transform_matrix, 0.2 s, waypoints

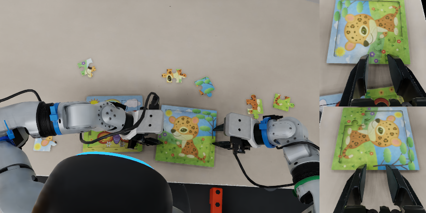R 220 -165 15, -2 74 -67, 100 2 -1, 31. L 201 -24 25, 1 -70 -71, -100 -5 3, 29. Camera 64 -44 672, 31 4 -95, 14 -99 0
right matrix: -0.009 1.000 -0.023 0.220 0.671 0.023 0.741 -0.165 0.741 -0.009 -0.671 0.015; gripper: 0.031
left matrix: 0.055 -0.998 0.014 0.201 -0.712 -0.049 -0.700 -0.024 0.700 0.029 -0.714 0.025; gripper: 0.029

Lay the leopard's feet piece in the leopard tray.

right matrix: -0.012 1.000 -0.018 0.224 0.676 0.021 0.737 -0.163 0.737 -0.003 -0.676 0.025; gripper: 0.030
left matrix: 0.028 -1.000 0.014 0.216 -0.674 -0.029 -0.738 -0.018 0.738 0.011 -0.675 0.027; gripper: 0.030
